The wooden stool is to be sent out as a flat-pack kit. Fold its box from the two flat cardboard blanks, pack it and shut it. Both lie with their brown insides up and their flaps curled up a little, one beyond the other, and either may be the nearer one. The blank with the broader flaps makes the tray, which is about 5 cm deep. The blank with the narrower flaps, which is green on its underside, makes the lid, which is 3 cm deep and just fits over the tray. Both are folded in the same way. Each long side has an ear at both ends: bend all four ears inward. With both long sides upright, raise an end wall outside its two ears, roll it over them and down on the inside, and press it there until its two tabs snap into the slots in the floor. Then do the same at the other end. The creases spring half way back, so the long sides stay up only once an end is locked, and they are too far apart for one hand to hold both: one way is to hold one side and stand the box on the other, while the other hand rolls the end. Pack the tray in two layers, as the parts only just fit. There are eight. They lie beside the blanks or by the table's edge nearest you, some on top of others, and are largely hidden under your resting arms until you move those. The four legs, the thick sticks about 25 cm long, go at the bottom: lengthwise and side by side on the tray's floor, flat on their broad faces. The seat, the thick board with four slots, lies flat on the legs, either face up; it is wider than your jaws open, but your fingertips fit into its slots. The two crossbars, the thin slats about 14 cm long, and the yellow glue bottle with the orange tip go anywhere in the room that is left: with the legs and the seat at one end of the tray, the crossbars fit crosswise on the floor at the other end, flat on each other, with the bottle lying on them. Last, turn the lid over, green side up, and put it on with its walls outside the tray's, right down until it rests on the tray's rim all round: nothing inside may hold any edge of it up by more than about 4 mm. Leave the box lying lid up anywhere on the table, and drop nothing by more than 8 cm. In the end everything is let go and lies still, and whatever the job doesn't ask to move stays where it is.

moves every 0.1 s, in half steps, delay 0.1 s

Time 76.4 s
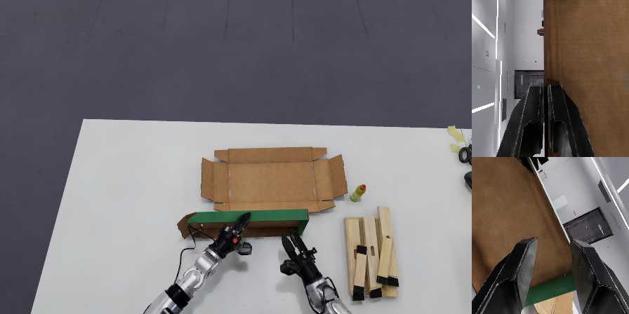C563 R527746315451497587538409518029e576740237 L503746328565503576501600496002e442744258

R476490505531468441500 L498518501492498502498
R479492506531468439500 L498518501492498502498
R491498505520482459500 L498518501492498502498
R501506502507494481500 L499518498492500502498
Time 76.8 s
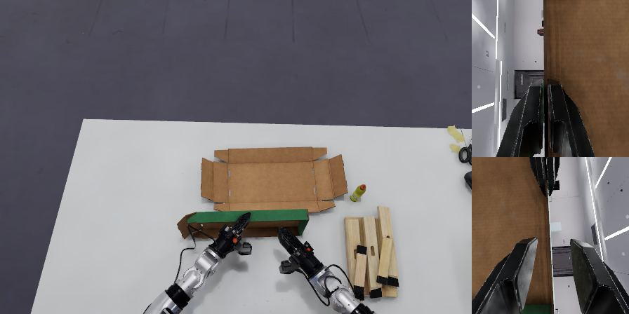C563 R522744315434500575504400504029e580735243 L503746328565503576501600496002e442744258

R507506504 L499518498492500502498
R507504504 L499518498492500502498
R510504505 L498518499492500502498
R510504505 L498518499492500502498
R508502506 L498518501492498502498
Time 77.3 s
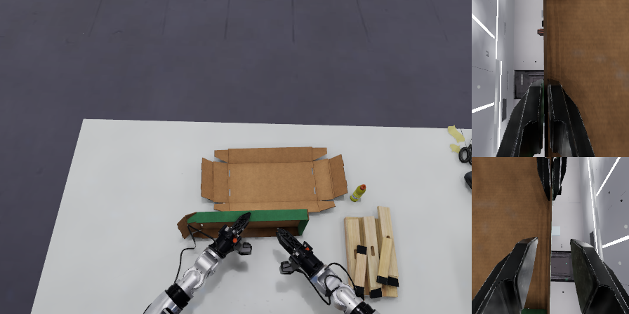C563 R522745315434502575503400505029e580735243 L503746328565503576501600496002e442744258

R505500505 L498518501492498502498
R503498503 L498518501492498502498
L499518498492500502498
L499518498492500502498
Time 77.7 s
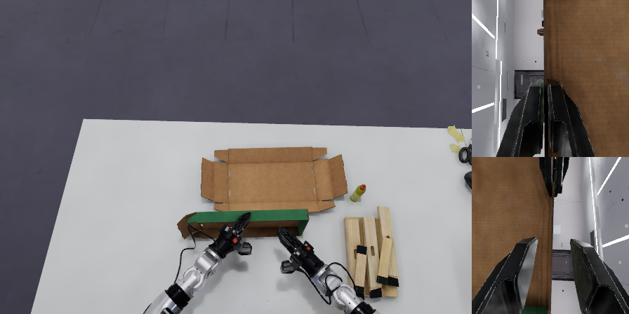C563 R523745315435502576502400504029e580735244 L503746328565503576501600496002e442744258

L499518498492500502498
L498518499492500502498
R480500524 L498518499492500502498
R460500549 L498518501492498502498
R445508563 L498504501498500501498
R447518563496500495500 L499490502504500499498
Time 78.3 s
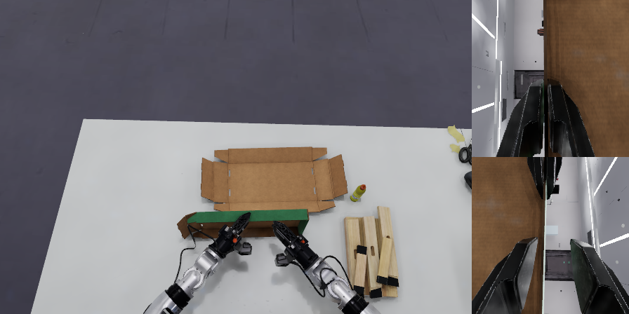C563 R517743322434499575504400502029e576738250 L503746328565503576501600496002e442744258

R468518540496502495500 L500490500
R488516516496502495500 L499492502
R498510501497500497470 L498498501
R496502499499498498470 L498504501498500501498
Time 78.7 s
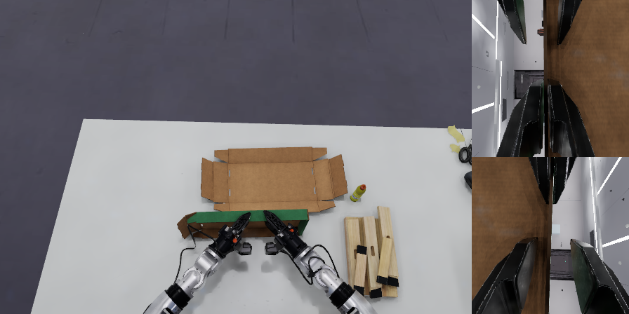C563 R513745328435502576502400504016e572741256 L503746328565503576500600496002e442744258

R496500499500498500485 L498504501498500501526
R496496499 L499504502498498501526
R496496499 L499498502502498499517
R498498499 L499486504
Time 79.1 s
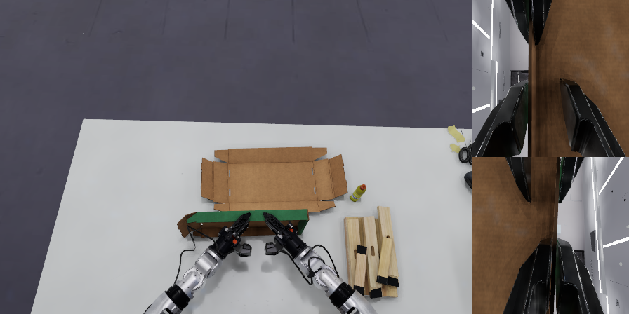C563 R513746328435503576501400504002e572741256 L503749327565506576499600493027e442744257

L501484504505500496500
L501484504505500496500
L501484504
R498504501 L482486482
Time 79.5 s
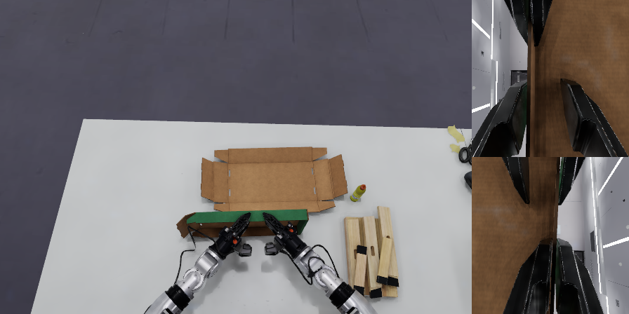C563 R513745327435502576501400504002e572741256 L503748327565505576500600494027e441744256

R498508501496500499498 L464488460
R500514500 L454486442
R500516500493500498498 L458484439
R500516500494500500498 L455480461485496477500
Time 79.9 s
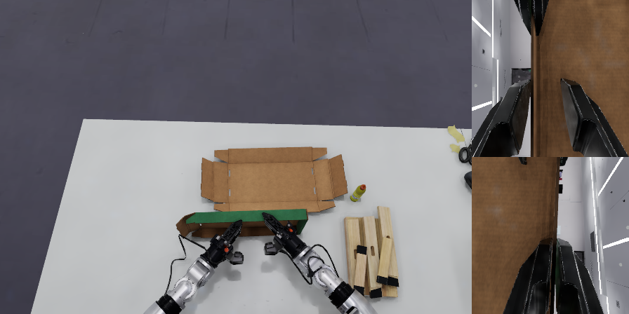C563 R512746328435502576501400504002e572741256 L495748319563506577499600494027e436741249

R500516500494500500498 L453478482469488457500
R501514498494500500498 L450478500457480444500
R501516498493500498498 L447482503452478443500
R501516496493500498498 L447484505449476446472
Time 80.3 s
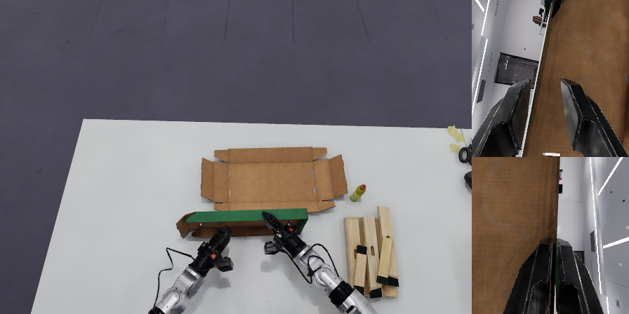C563 R512745328435502576501400504002e572741256 L486746317556507582528592473027e433739241

R501516496493500498498 L447486505449476446472
R501514496494500500498 L449486502447474446486
R501514498 L449486502446474449500
R501512498 L449484496446474449500
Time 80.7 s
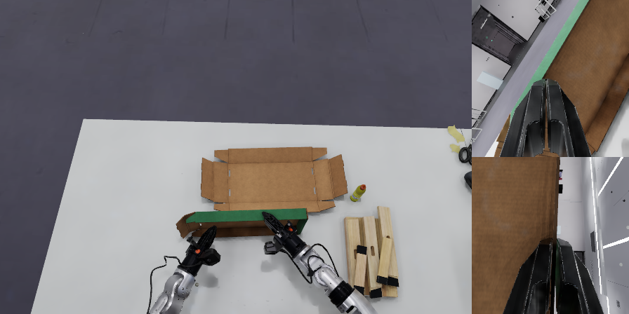C563 R512746328435502576502400504002e572741256 L476744318546517587560567455000e432738238

R501512498 L448486492445472451500
R501512498 L441486482445472451500
R501512498 L436486473443472452500
R501512498 L429484462446472449500
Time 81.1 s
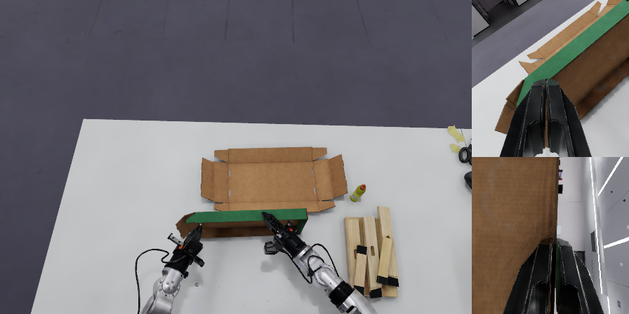C563 R512746328435502576502400504002e572741256 L465741317537533587583529453000e432737237

R501512498 L425484455445472447500
R501512498 L448490469465482464500e487476491
R501512498 L476496482482492482500e490480493
R501512498 L495500495495498495500
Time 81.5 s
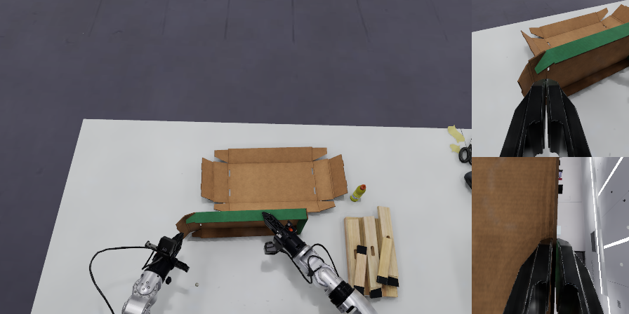C563 R512746328435502576502400504002e572741256 L456739311536545582592500460000e430735237

R501512498
R501512498
R501512498
R501512498
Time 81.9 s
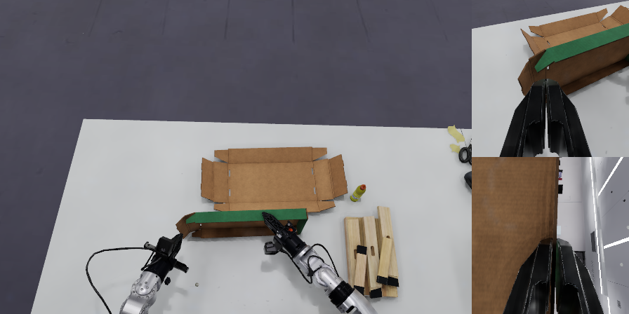C563 R512746328435502576502400504002e572741256 L456738311536545582592499460000e430734236

R501512498
R501512498
R501512498
R501512498
R501512498
R501512498
R502512499 L506510527502492499500
R501512498 L512522555506486498500
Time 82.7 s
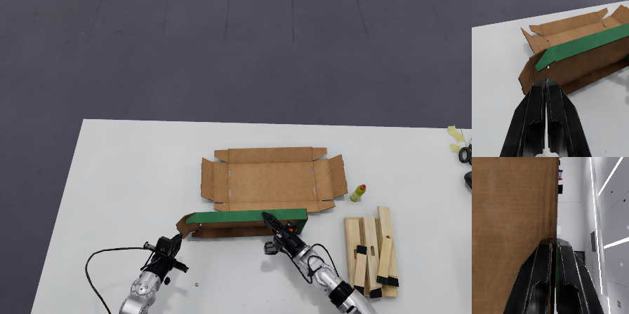C563 R512746328435502576502400505002e572741256 L456738312534544583593499462000e430735239

R501512498 L518534570506482498500
R502512499 L515542573502480501500
R501512498 L513548544501488502500
R501512498 L507554519
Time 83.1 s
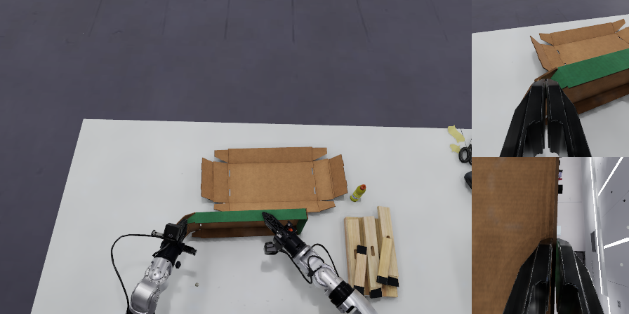C563 R512746328434502576502400505002e572741256 L459744324526541587596499472000e433739245

R502512499 L515546502
R502512499 L528530502
R502512499 L525516501
R502512499 L516506499
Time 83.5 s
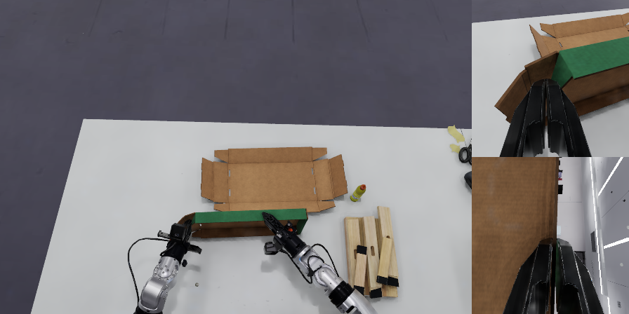C563 R512746328434502575502400505002e572741256 L461751324525542587596499473000e435741243

R502512499 L499508469497510503500
R502510499 L486518437491516505500
R502510499 L488542449493514504500
R502512499 L498556480501508502500
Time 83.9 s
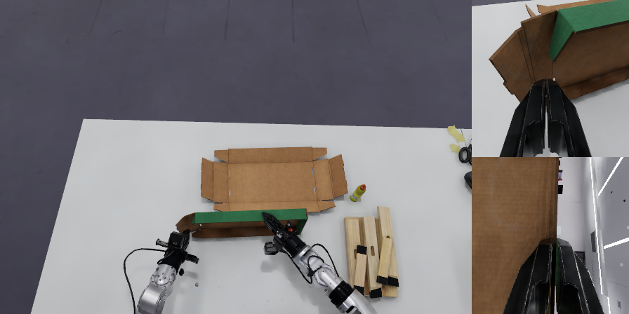C563 R512746328434502575502400505002e572741256 L458757316528549582595499468000e435741237

R502510499 L500578500502504501500
R502512499 L499596496497504503500
R502512499 L500598494497504503500
R502510499 L502600491497504505500
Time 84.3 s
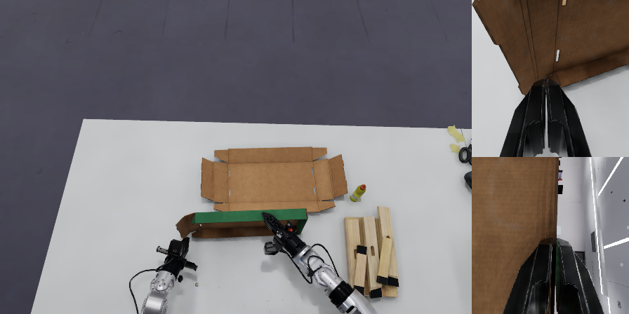C563 R512746328434502575502400505002e572741256 L456772316528550582595499469000e437743233

R502512499 L509576502
R502510499 L514554513
R502510499 L516524512
R502512499 L514510504
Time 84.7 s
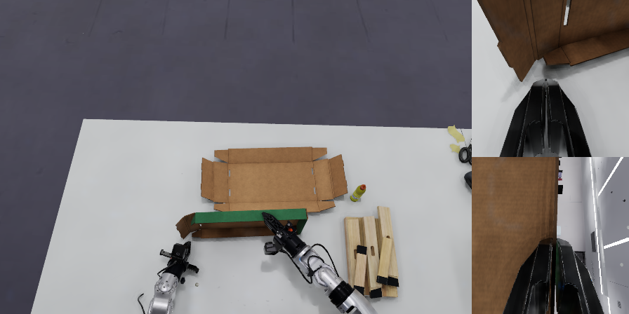C563 R512746328434502575502400505003e572741256 L456784317527551582595500469000e440746235

R502512499 L515500516
R502510499 L516500535
R502510499 L521496531
R502512499 L523496514
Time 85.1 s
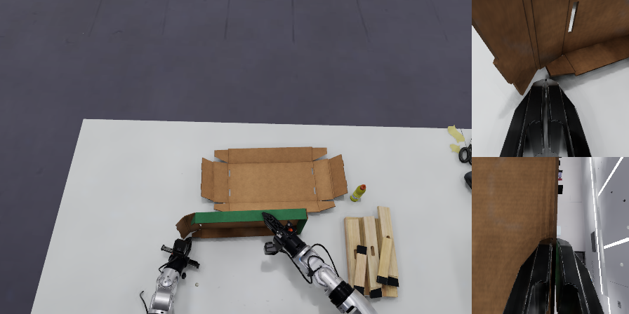C563 R512746328434502575502400505003e572741256 L457783321527551582595501468000e441747238

R502512499 L527490507
R502510499 L532482510
R502512499 L534480509
R502512499 L536476509
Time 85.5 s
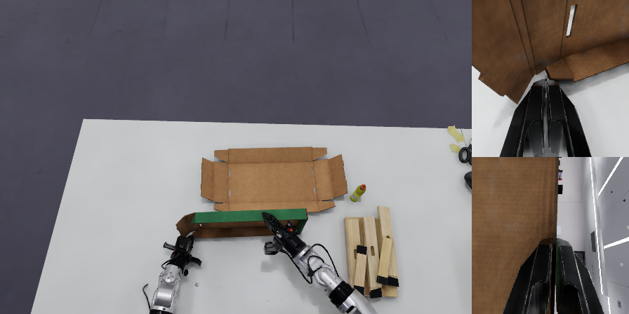C563 R512746328434502576502400505003e572741256 L458783322526552581595501468000e442748240

R502512499 L531480506
R502512499 L526482505503504497500
R501512498 L522486504503504497500
R502510499 L522488504503504497500
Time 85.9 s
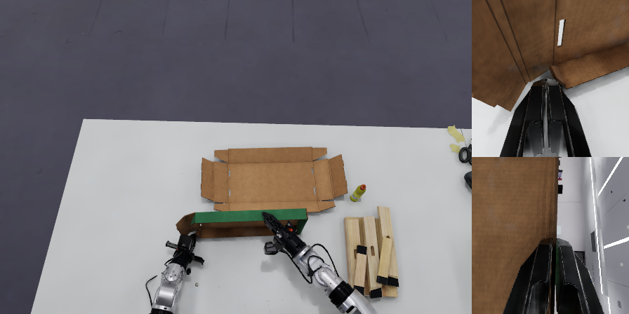C563 R512746328434502576502400505003e572741256 L460782322526553581595501469000e441747238

R501512498 L510464462507510494500
R501512498 L500440421510518493500
R502512499 L499444438511514495500
R502512499 L508454485513508496500
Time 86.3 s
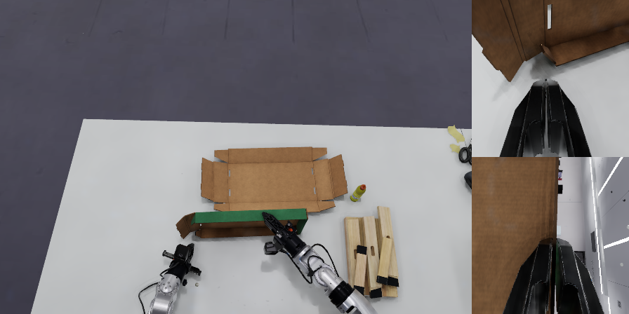C563 R512746328434502576502400505003e572741256 L458777311531551580593500464000e439745232

R502512499 L510474507507504496500
R501512498 L507490502
R502512499 L507492502
R502510499 L504496501
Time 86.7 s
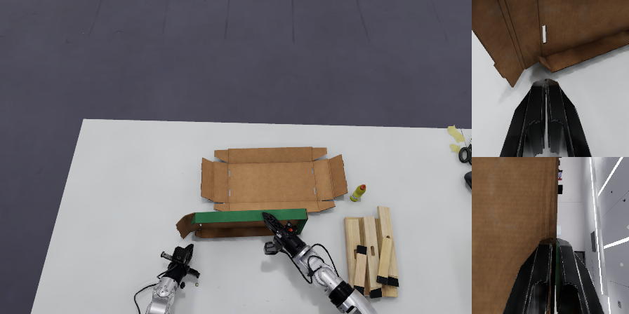C563 R512746328434502575502400505003e572741256 L459774312533548581593500463000e438743230

R501512498 L504496501
R501512498
R502512499
R502512499
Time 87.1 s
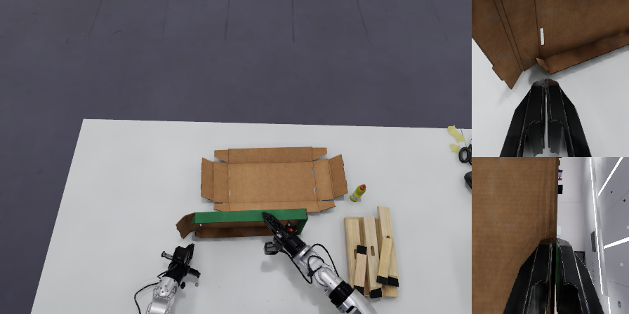C563 R512746328434502575502400505003e572741256 L460774312534548581592499462000e438743230

R502512499
R502512499
R501512498
R502512499 L473486499510504497529
R502510499 L448472500517508493529
R502512499 L427464500521508492520
R502512499 L421460502522508490500
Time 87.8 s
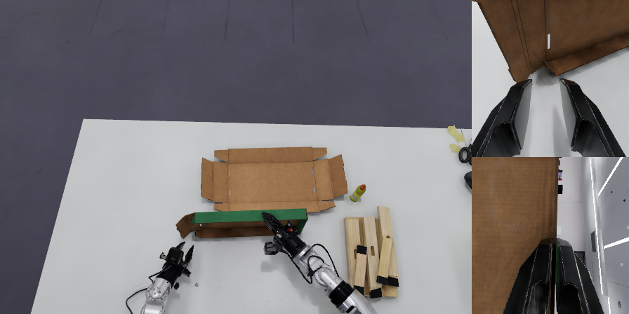C563 R512746328434502575502400505003e572741256 L454770312539541582591499458028e437742229

R502510499 L420458502522508490500
R502510499 L419460500521508492500
R502512499 L440474530513504496500
R502512499 L458490558506500498500
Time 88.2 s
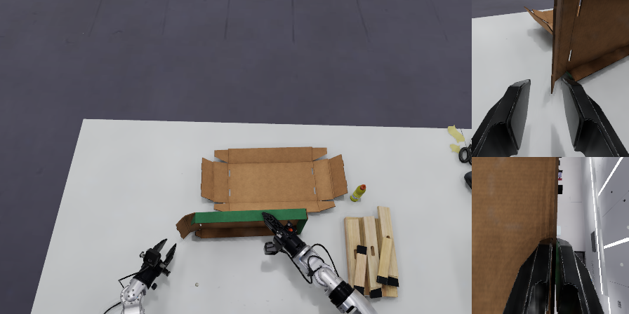C563 R512746328434502575502400505003e572741256 L442763314546528584588500452028e435740232

R502510499 L477504544
R502512499 L487520541
R502510499 L493518556
R502512499 L495514549
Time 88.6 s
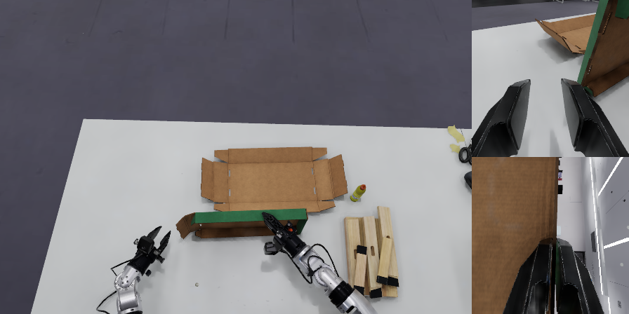C563 R512746328434502575502400505003e572741256 L440761326546525585588500452028e435741241

R502512499 L495522518494498502500
R502512499 L496520501
R502512499 L520508490498504501500
R502510499 L541502476498508501500
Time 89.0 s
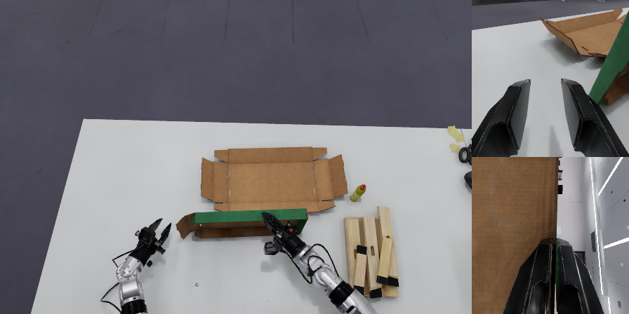C563 R512746328434502575502400505003e572741256 L440764328546527584588499452028e436742244

R502512499 L556498463500510500505
R502512499 L559494460502508499505
R502512499 L557492465502508499500
R502512499 L558490469502508499500
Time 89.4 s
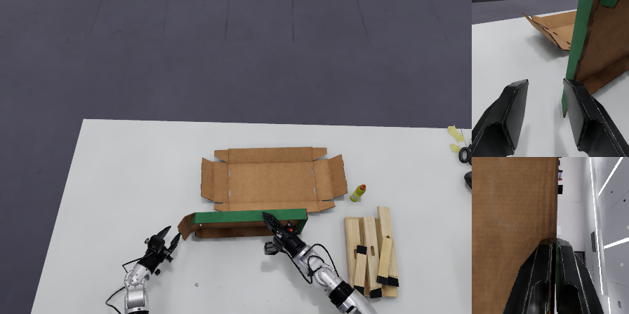C563 R512746328434502575502400505003e572741256 L450765320549529582586499449032e436743238

R501510498 L558492484502506499500
R501512498 L559496494501506498500
R502512499 L554500507502506499505
R501512498 L550502515500504500505
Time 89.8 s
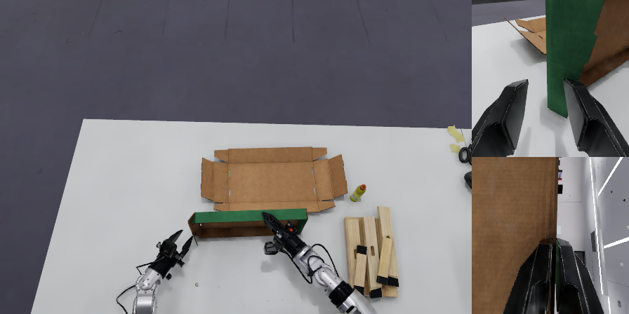C563 R512746328435502576502400505003e572741256 L458764319552527581584499446034e437744235

R501512498 L547502518
R501512498 L542504517
R501512498 L528504511
R501512498 L522504512
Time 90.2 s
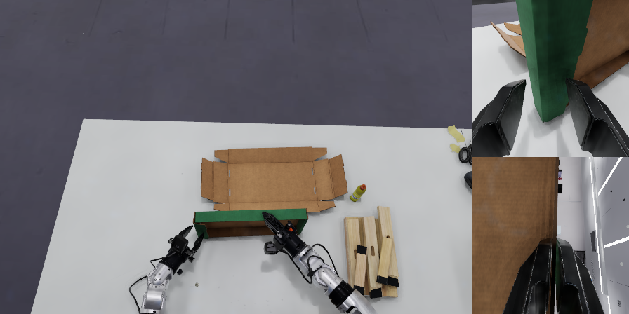C563 R512745328435502576502400505003e572741256 L465764322553527580584498445037e439745238

R501512498 L520504513501496502500
R501512498 L517504510
R499512498 L512502505501488502494
R499512498 L509502504501478502493
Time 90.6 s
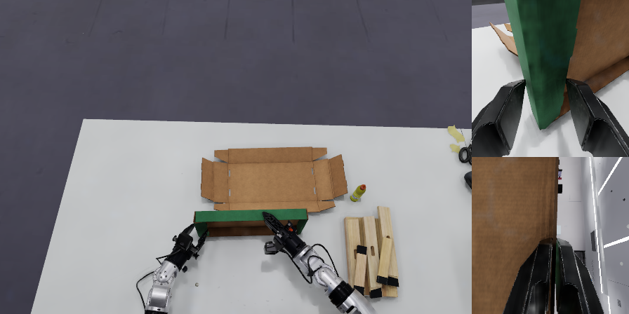C563 R512746328435502576502400505003e572741256 L467764324548528583586499450035e441747239

R499512498 L504500501500470500489
R499512498 L502500499500466500492
R499512498 L498500501501466502487
R501512498 L494500502501464502490
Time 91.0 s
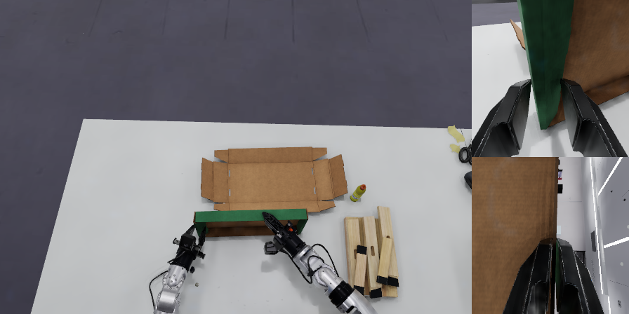C563 R512746328435502576502400505003e572741256 L466764324529528592595499470023e445750237

R501512498 L490500503501464504487
R499512498 L488500503501464504490
R499510498 L492500502499462504484
R501510498 L498500501499460504488
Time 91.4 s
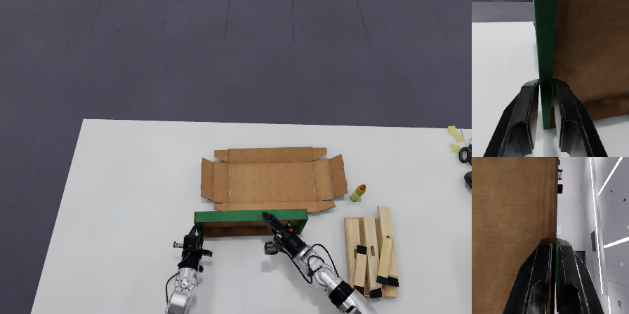C563 R512746328435502576502400505003e572741256 L465764325508528596600499492010e450753236

R501512498 L500500500500474506490
R501512498 L500500500502490506491
R501510498 L502500499501498504492
R501510498 L502498499501498502492
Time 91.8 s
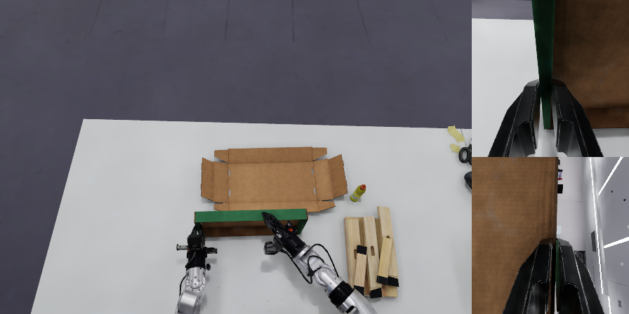C563 R512746328435502576502400505003e572741256 L464764325498528596600500502008e454755237

R501510498
R501510498
R501510498
R501510498
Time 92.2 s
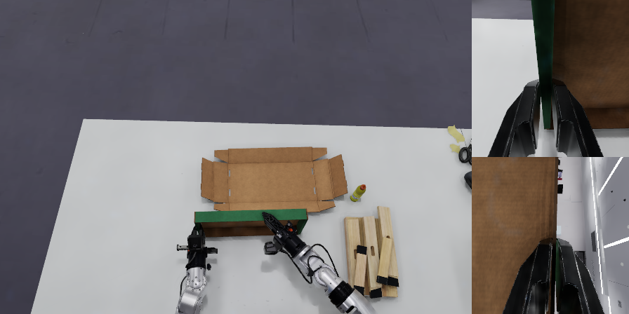C563 R512746328435502576502400505003e572741256 L464764325497528596600501503008e454755237

R501510498
R501510498
R502510499
R501512498
R501512498
R501512498
R501512498
R501510498
R501512498
R500490500502498501498
R499470502507498509498
R499472502507498509498
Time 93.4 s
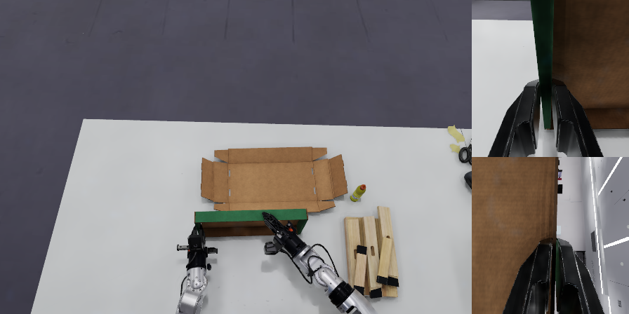C563 R512745328434502575503400505003e572741256 L465764325496528596600501503008e454755237

R497474503506498507498
R496476501508498506498 L500504500
R496476501508498506498 L500504500
R498490501504500501520 L500504500
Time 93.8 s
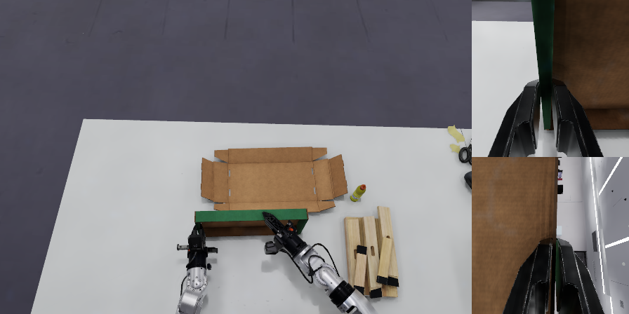C563 R512745328434502575503400506003e572741256 L465764325496528596600501503008e454755237

R499502498501500498520 L500504500
R521502479501502496513 L500504500
R540498459
R551484446506502498500
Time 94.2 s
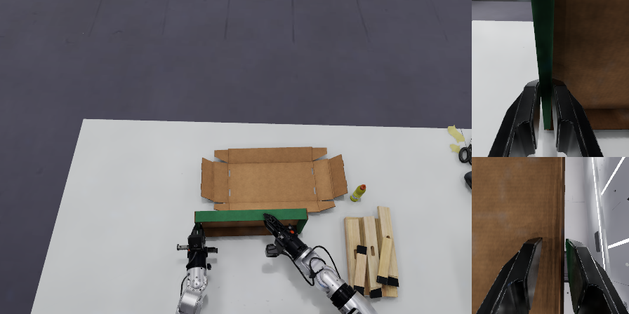C563 R515748324434505575502400509021e575739252 L465764325496528596600501503008e454755237

R549478446506500500500
R549478455508500500500 L496484495
R548474465509500502500 L491468492
R550478471509500502500 L457440479505484495492
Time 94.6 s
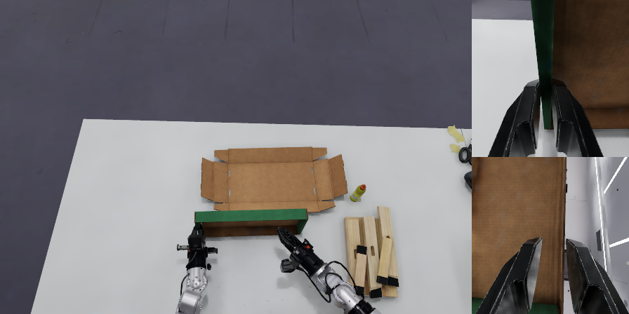C563 R525747315435506576502400509021e581733243 L464763324496529596600502503008e454755237

R552480473509500502500 L427418469511468488492
R548500499495508497500 L400416477513458486492
R545520527481516493500 L387424491513454488492
R546536543472522489506 L375440507510452491492
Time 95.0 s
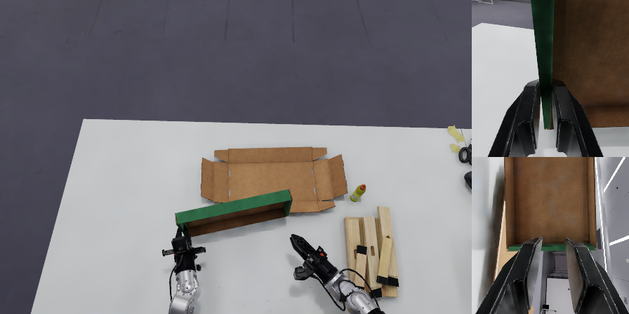C563 R533748312437509577502401514021e584728239 L449750321477525594597494525008e454755239

R550542544467524487506 L371452514508452491492
R551546541465524487500 L367474521504450493492
R553546541463522488500 L365488524501448496492
R557546540463520488500 L367504523498448499492
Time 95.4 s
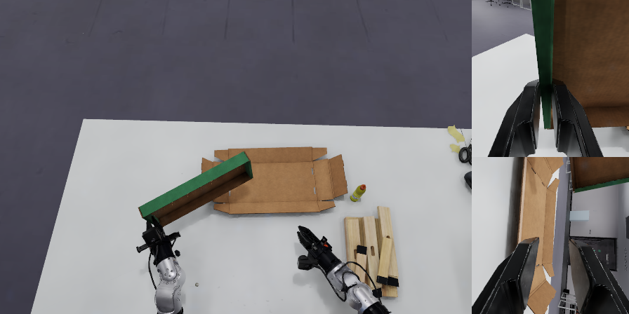C563 R540756319448530580498406535027e584728243 L428744326452523585585489551008e453753249

R557544540461520488500 L367514523496448501492
R559544539461520488500 L378536516495448504492
R561542539460520491500 L389550511491448507492
R563542538460520491500 L412576496487450512492
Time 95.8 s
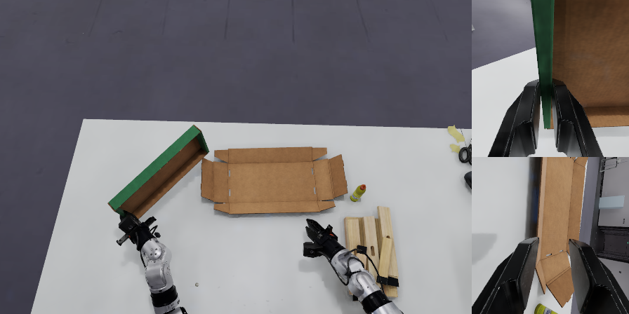C563 R548764326458552574498418557027e583728249 L407749330429526565566492575008e453750258

R565542538460520491500 L431596484483454513492
R546528524474514491500 L461564486489472512492
R530514512490510493500 L484520496496490509492
R518500505499504496500 L497488503504500507492
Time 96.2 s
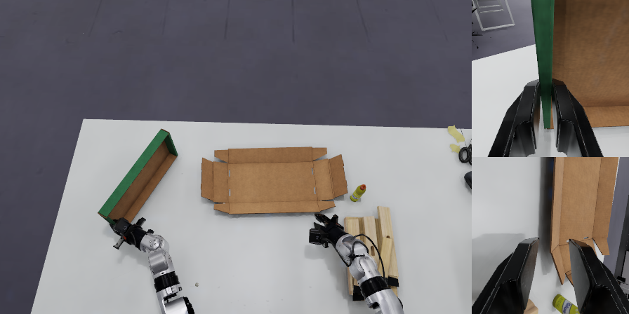C563 R554770330465566566500430571027e581728255 L398764327416528547549501587008e454749263

R515492508503504497500 L500482508504502505492
R513490509 L500484508
R511490509505504496500 L502484508
R509490508 L500486506
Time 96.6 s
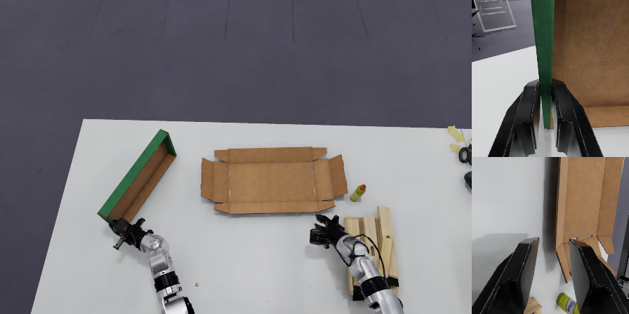C563 R555770330465567566500430571027e581728255 L398763327416527547550502587008e454749263

R506490507 L499488504
R504492505 L499490504
R503496503 L501494502
L500496500
